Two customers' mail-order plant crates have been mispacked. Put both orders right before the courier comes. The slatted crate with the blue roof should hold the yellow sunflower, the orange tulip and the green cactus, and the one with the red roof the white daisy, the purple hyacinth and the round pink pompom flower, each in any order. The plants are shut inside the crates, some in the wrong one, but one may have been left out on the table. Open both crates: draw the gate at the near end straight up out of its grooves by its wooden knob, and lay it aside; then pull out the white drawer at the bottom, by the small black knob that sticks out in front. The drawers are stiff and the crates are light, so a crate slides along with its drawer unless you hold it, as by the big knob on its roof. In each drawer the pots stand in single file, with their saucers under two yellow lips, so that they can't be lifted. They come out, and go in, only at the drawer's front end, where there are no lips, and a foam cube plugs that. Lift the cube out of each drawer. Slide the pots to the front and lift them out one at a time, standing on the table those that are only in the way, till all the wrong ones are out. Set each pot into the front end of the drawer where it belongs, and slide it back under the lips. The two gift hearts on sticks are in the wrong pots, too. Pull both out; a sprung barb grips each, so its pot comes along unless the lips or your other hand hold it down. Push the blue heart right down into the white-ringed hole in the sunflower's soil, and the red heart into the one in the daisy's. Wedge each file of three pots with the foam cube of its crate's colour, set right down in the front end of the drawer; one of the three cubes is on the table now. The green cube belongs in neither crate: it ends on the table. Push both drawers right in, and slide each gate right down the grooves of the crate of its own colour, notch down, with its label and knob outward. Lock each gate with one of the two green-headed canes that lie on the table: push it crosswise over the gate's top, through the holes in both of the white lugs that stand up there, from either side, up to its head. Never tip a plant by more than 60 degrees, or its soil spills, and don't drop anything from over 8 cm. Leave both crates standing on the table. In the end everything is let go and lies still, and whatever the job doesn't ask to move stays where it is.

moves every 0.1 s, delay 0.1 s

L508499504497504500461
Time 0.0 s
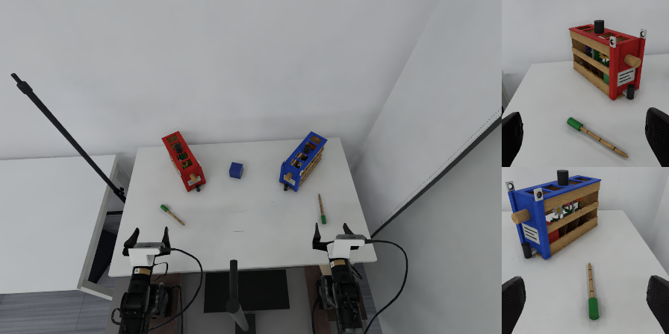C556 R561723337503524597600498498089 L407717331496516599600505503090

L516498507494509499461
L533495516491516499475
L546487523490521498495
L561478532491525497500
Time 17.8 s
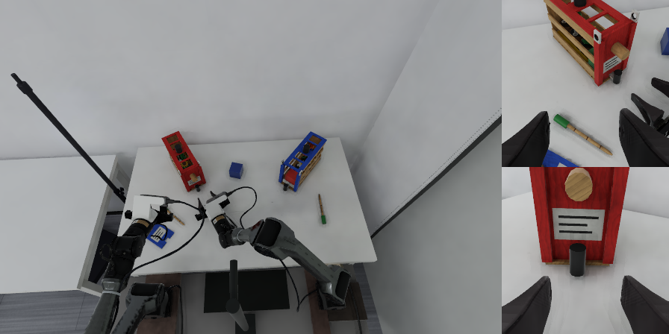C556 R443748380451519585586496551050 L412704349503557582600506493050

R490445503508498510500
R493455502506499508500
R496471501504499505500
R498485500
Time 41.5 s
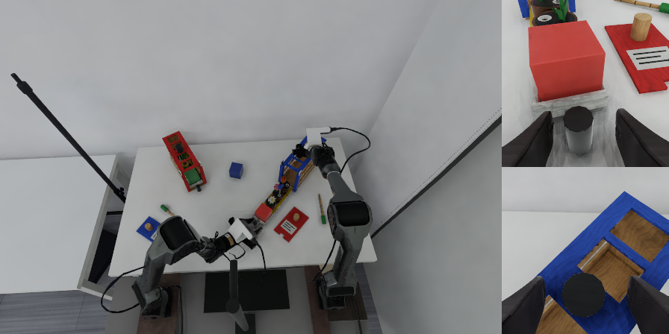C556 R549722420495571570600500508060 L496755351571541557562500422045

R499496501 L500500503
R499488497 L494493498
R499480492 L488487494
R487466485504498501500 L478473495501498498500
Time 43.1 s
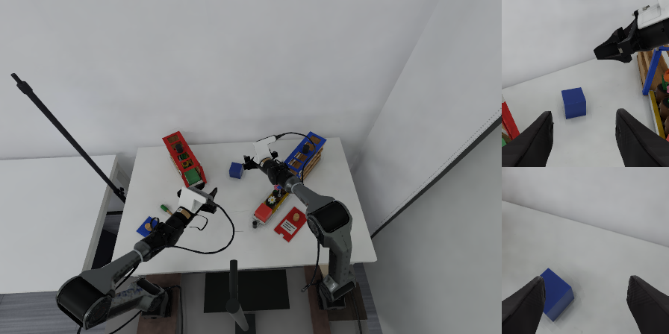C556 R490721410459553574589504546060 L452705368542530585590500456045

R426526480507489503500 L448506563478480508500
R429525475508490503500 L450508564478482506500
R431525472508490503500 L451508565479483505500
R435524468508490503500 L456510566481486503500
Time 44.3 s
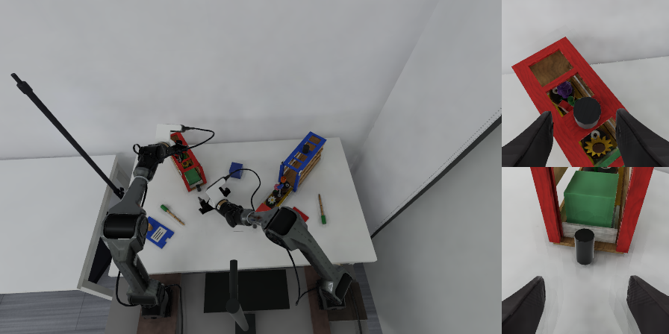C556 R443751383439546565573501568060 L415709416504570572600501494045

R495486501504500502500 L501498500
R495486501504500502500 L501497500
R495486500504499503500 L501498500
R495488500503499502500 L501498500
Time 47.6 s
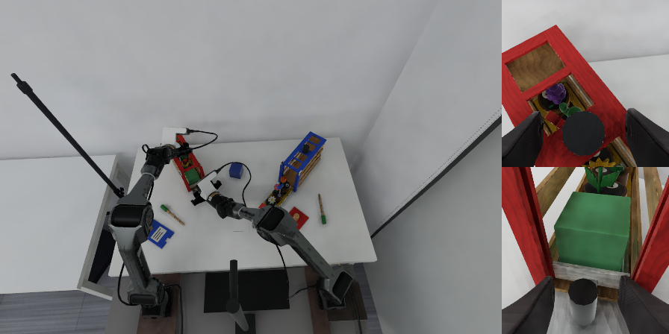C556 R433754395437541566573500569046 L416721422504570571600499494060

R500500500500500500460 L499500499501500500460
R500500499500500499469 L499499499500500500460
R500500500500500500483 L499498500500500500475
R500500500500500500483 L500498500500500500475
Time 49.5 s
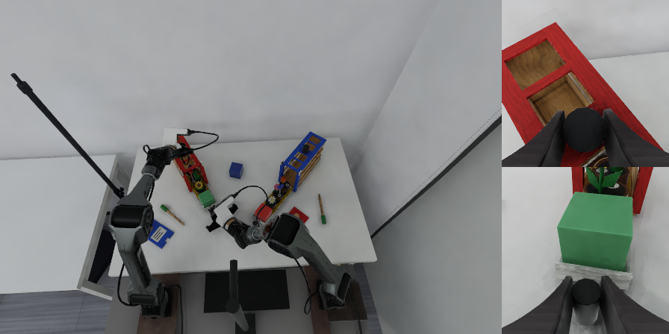C556 R452753365438541566573500568018 L417721421505571570600499494027

R521506458 L498499501
R517507464 L498499501
R514507471 L498500501
R512507475
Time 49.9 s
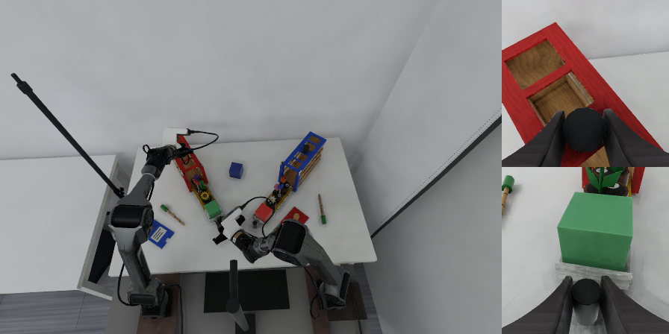C556 R459753354438542566573500568018 L417721421505571570600499494027

R508507482
R504507488
R502507492
R502507493
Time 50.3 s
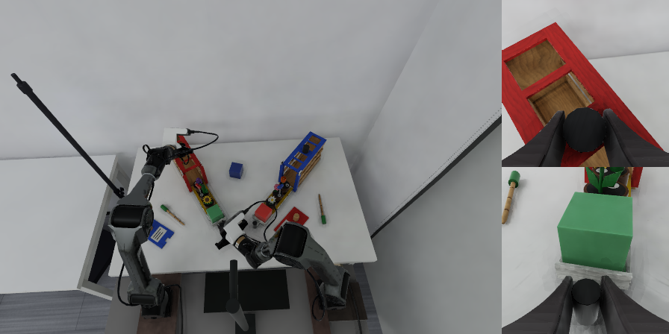C556 R461753350438542566573500568018 L417721421505571570600499494027

R502506494
R502507494
R501506495
R501505496
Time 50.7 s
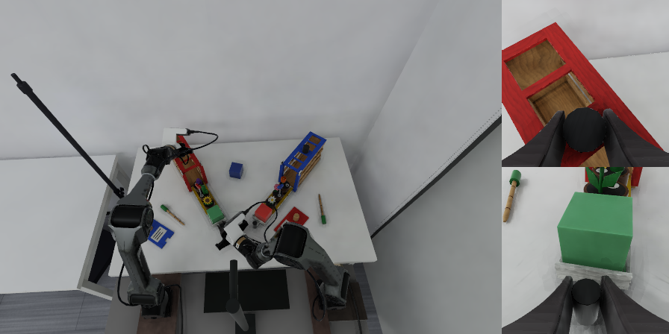C556 R461753350438542566573500568018 L417721421505571570600499494027

R500505497
R500504498
R500504499
R500503499
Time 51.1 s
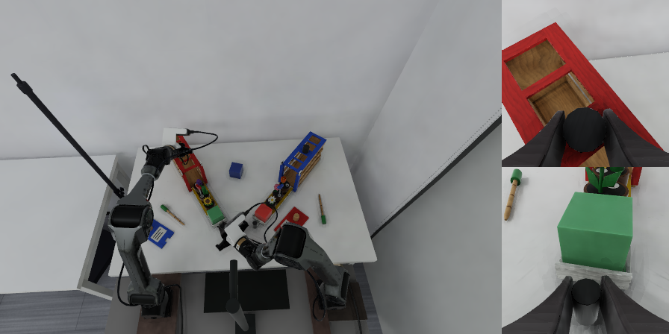C556 R461754349438541566573500568018 L416721421505571571600499494027

R500503499
R500502499
R500502499
R500502499
R500502499
R500502499
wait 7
R500501500500500500528 L501500500500500500535
R500501500500500500528 L501499500500500500535
R500500500500500500521 L501500500500500500528
R500496504 L503504496497501499509
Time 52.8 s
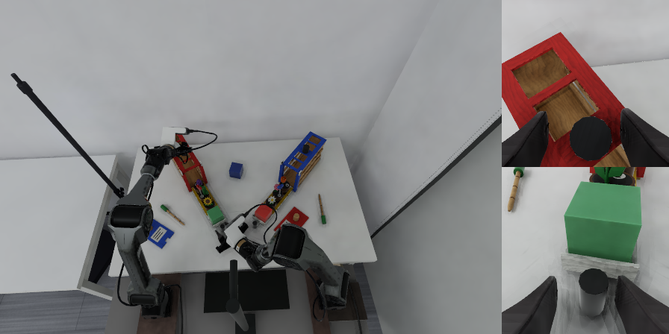C556 R461756347437543565572500569043 L415720423504568573600500494056

R500494506 L504506495497501499500
R500494505 L504505495497501500500
R501495505 L503505496497500499500
R505490499 L502496491
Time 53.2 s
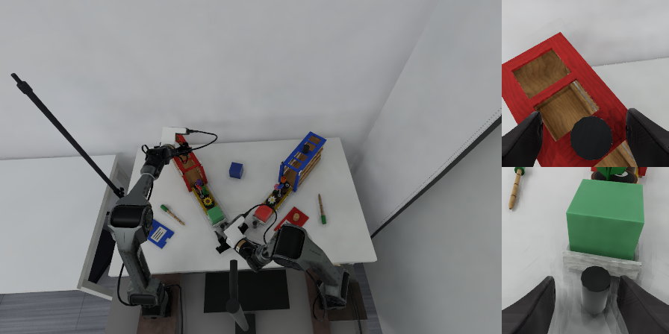C556 R461756347437544565572500569045 L415720423504569572600501493060

R510485493 L501486488
R523475490498501501500 L505474476499501499500
R534468491496502501500 L509467465499502500500
R549465497491504501500 L518471449497505501500
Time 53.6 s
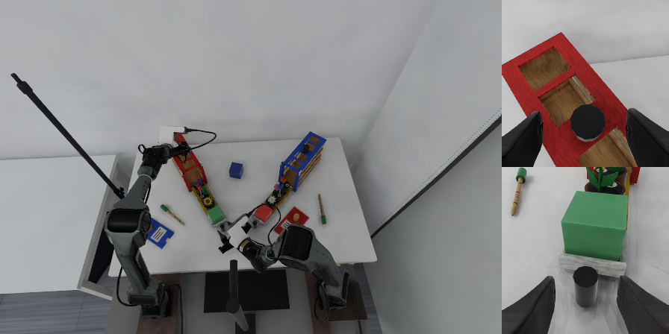C556 R466750346437542565572502569045 L416714418505570572600500494060

R561467504488505500500 L527477438496507501500
R567468508488507500500 L540494437494510502500
R567469508489507500500 L550508441492512502500
R566469509492508500500 L561526455491513502500
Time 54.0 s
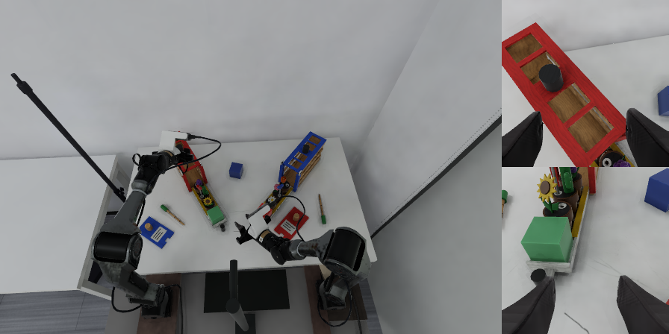C556 R485735349440547565577511563045 L427703399511570570599499485060

R565470510493510500500 L567537466490513502500
R566473507495512498500 L570543472491513503500
R568476504496513496500 L570545473491513503500
R570480502496515493500 L568548469492514504500
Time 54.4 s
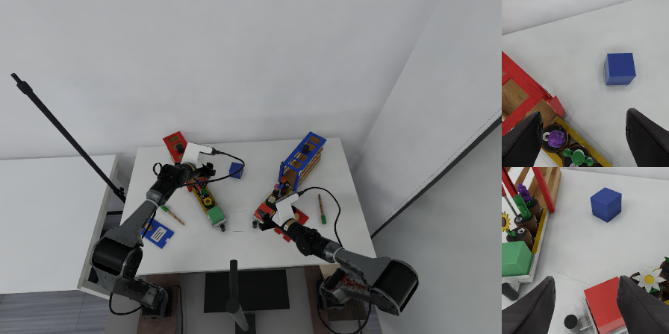C556 R507721354448547571584515551045 L449708388521575563595498470060

R571482501495517491500 L566548466492514504500
R569483499494518489500 L563547461493514505500
R568481498494520489500 L561546457493514506500
R560485497493520491500 L557545453494514506500
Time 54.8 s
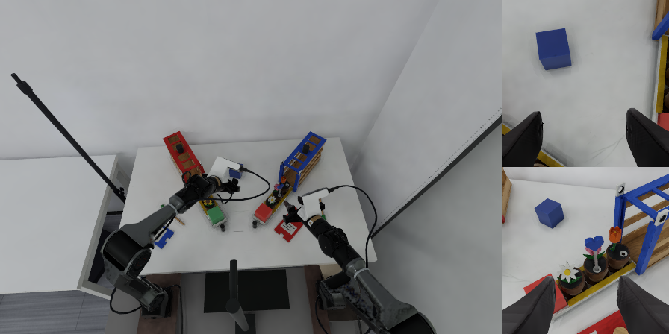C556 R531711355467550580594508534045 L472718377530579554590497456060

R552488497493518492500 L553545450494514506500
R537493498493513494500 L544541453495513506500
R526497499493509496500 L535537457496511506500
R513503500493505498500 L523531467497508506500
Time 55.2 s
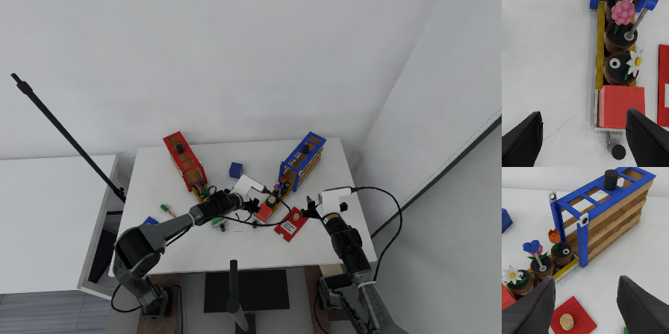C556 R548704354487553584599501515045 L491727363536581546582496443060

R505506501494502499500 L514527476498506506500
R500508502495500500500 L505523486499504506500
R500508503495500500500 L499520493499503506500
R499508503495500500500 L496519497499502506500
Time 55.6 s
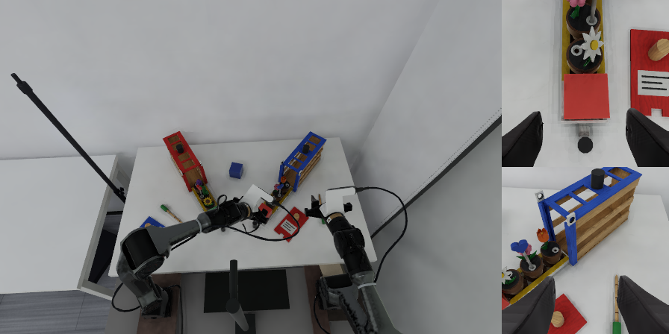C556 R550704354490554584599499512045 L497730356538582543579496438060

R498508503495500501500 L496518498499501505500
R498507503496500502500 L496518498499501505500
R498505502497500501500 L496518497499501505500
R499504501 L496515497499501505500
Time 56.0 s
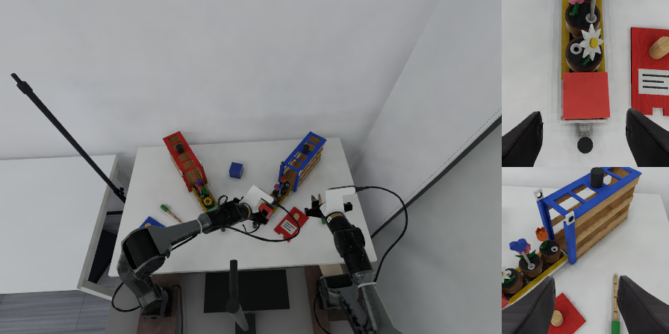C556 R550704354490555583599499512045 L497732356537583543578497438060

R500502501 L497509498499501503500
L499503499
hold
hold
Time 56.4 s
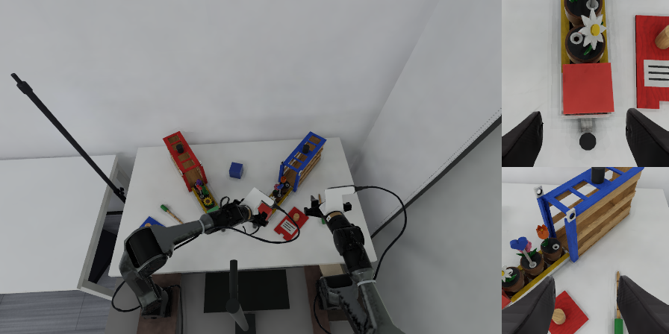C556 R550705354490556582599500512045 L496734355535584542578499437060

hold
L503508502500500500510
L507516504500499500510
L512527509500499500505
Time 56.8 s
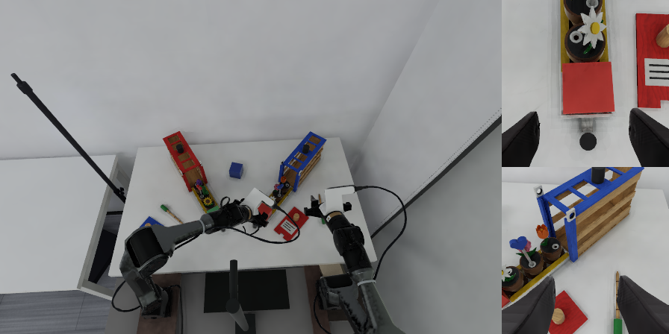C556 R550705354490556582599500512045 L497736355534584541578499437067

L515532514
L516527516
L515518516501499497500
L513510515502499497500
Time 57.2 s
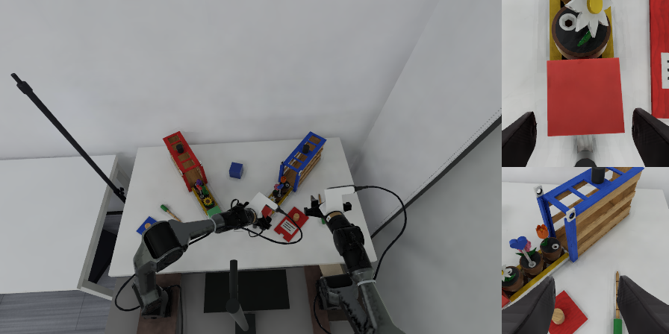C556 R550705354490556582599500512045 L500748358532586540578500437070

L511506515502499497500
L508500512502499497500
L506495509502499497500
L504491506502499497500
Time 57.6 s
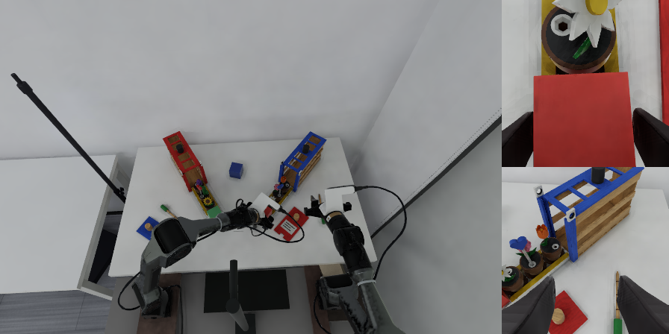C556 R550705354490556582599500512045 L502753360532586540578500437070

L504490506502499497500
L504490506501499497500
L503490506501499497500
L503491504
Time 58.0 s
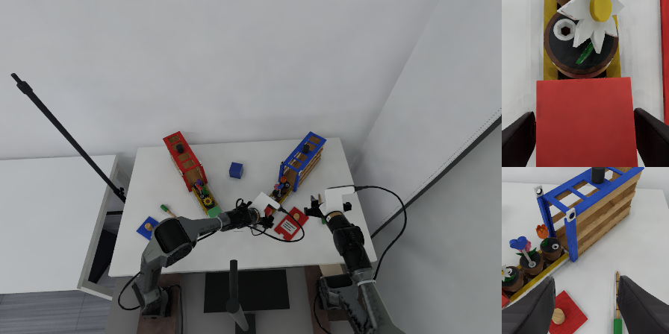C556 R550705354490556582599500512045 L502753361533585541578500437070

L502494502
L502495501
L501495500
L501496500
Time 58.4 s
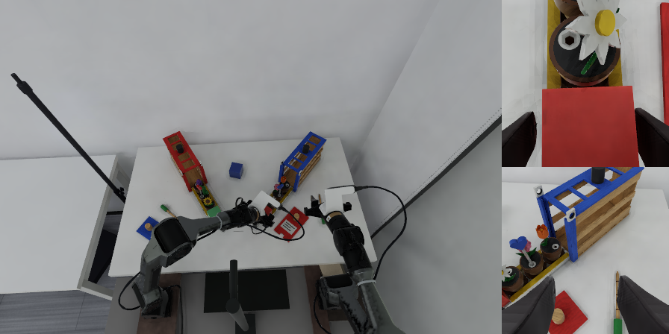C556 R550705354490556582599500512045 L502752362533585541578500437070

L501498500
hold
hold
hold
L500500500500500500475
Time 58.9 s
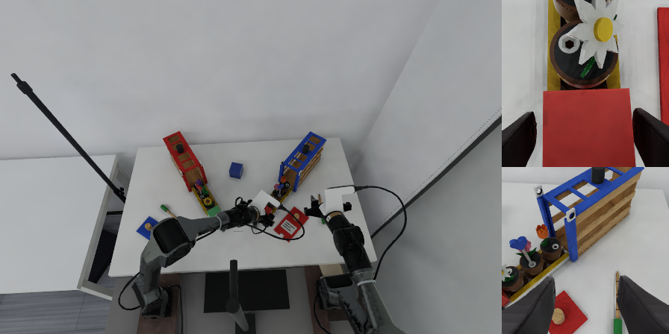C556 R550705354490556582599500512045 L503751362534584541578499438070

L500500500500500500475
L500500500500500500487
hold
hold
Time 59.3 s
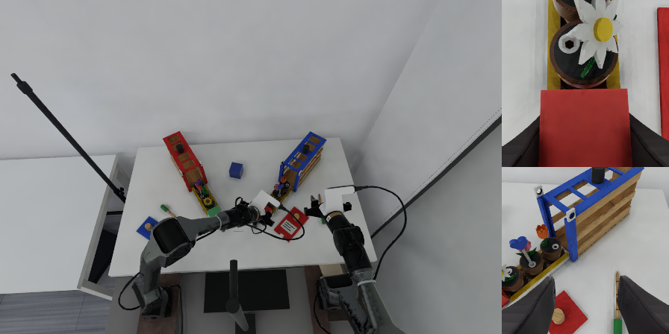C556 R550705354490556582599500512045 L503751362534584541578499437046

hold
L500490500501500498500
L500480500503500497500
L494469502504500495500
L486464503504501495500
L466469506503503499500
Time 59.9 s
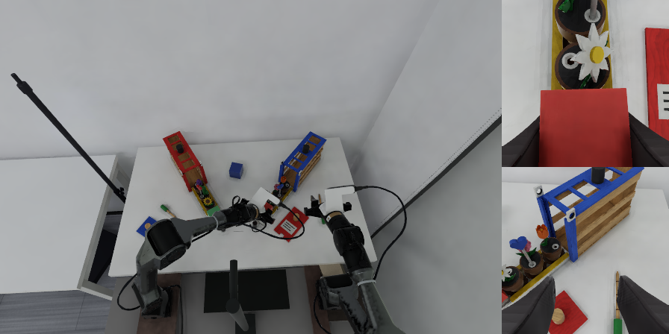C556 R550705354490556582599500512045 L503743363538581544578498437046

L449475509501504502500
L446485516501506504500
L450492521501507504500
L466507537501509504500
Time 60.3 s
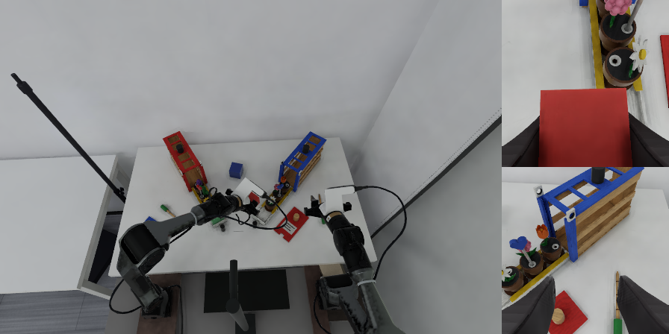C556 R550705354490556582599500512045 L489732367540579546575500434046

L478518551500509503500
L489526556500508502500
L494531554500506501500
L497536535497504501500
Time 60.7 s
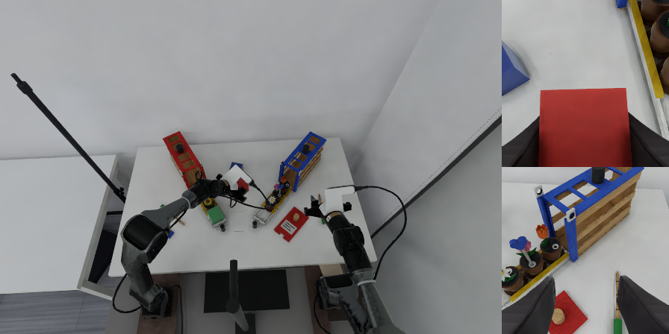C556 R550705354490556582599500512045 L480736384542580544569504427046

L500539519494502502500
L502536505493501502500
L503531499493500501500
L502524497494500501500
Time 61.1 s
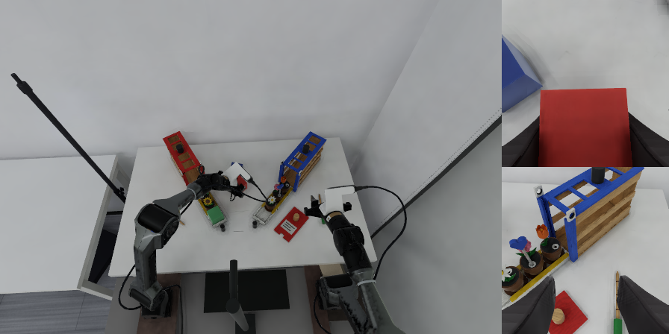C556 R550705354490556582599500512045 L478747392541582540566504425046

L502519497494499500500
L503512498496499499500
L503507497497499499500
L502504497497499499500
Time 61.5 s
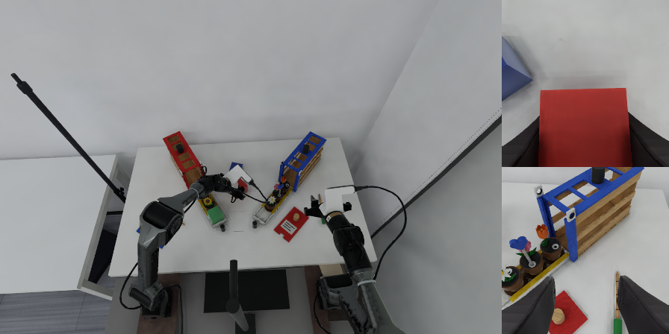C556 R550705354490556582599500512045 L478752392540584537565502424046

L502502497497499499500
L502502497497499499500
L502503496497499499500
L501504496497499499500
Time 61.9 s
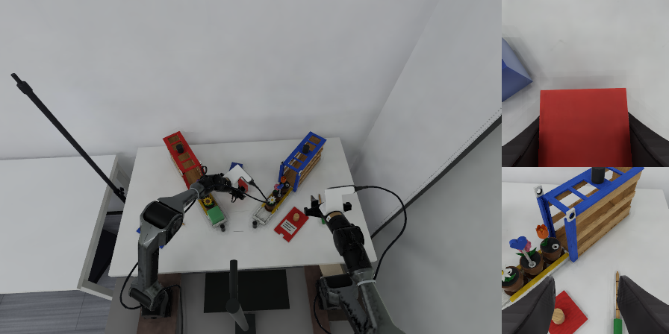C556 R550705354490556582599500512045 L479752392540584537566502425046

L501503497
L501501498
hold
hold
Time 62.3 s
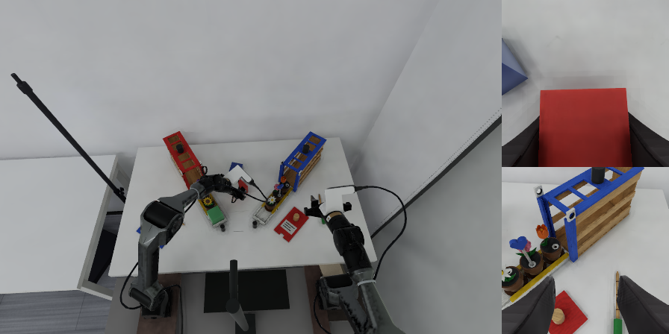C556 R550705354490556582599500512045 L479753391540585535566500425046

hold
hold
L500500500500500500525
L500500500500500500525
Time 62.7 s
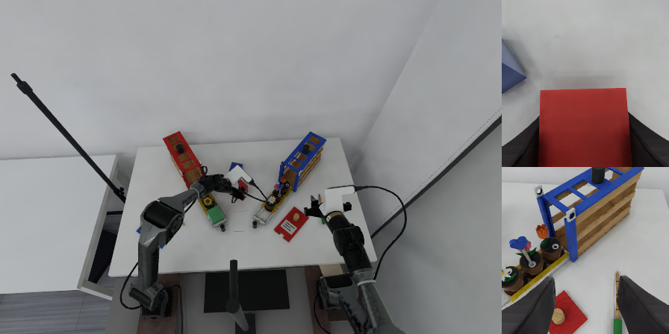C556 R550705354490556582599500512045 L479753391540585535566499425052

L500500500500500500513
hold
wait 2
L496492497
L492483493
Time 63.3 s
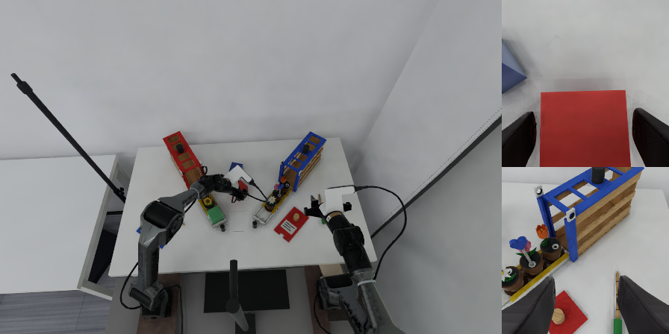C556 R550705354490556582599500512045 L479753391540585535566499425070

L495467482
L499456473
L515452463500498501500
L531452455499496501500
